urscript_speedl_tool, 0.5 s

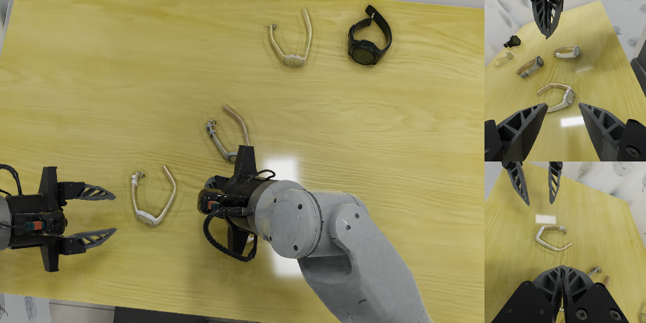R -45 876 207, -55 77 33, 12 -32 94, 0. L -207 911 180, 75 63 19, 1 28 -96, 43. Camera 988, 0 96 28, 100 0 0

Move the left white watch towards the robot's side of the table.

speedl(in_tool([0.007, -0.013, 0.043, 0.14, -0.02, -0.23]), a=5) # right
rq_move(255) # right
speedl(in_tool([-0.007, 0.005, 0.009, -0.03, 0.05, 0.12]), a=5) # left
rq_move(121) # left
